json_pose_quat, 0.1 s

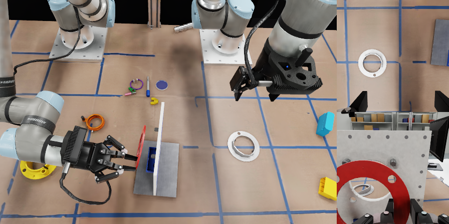R 678 -49 211, 12 97 -20, 99 -12 1, 24. L 549 264 354, 7 0 -100, 0 -100 0, 88. Camera 850 11 814, -49 6 -87, 2 100 6
{"right": {"position": [0.678, -0.049, 0.211], "rotation": [0.418, -0.577, -0.515, -0.477], "gripper": 0.024}, "left": {"position": [0.549, 0.264, 0.354], "rotation": [0.000, -0.999, 0.000, -0.034], "gripper": 0.088}}

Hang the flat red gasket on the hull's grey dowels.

{"right": {"position": [0.681, -0.035, 0.222], "rotation": [0.447, -0.553, -0.498, -0.496], "gripper": 0.000}}
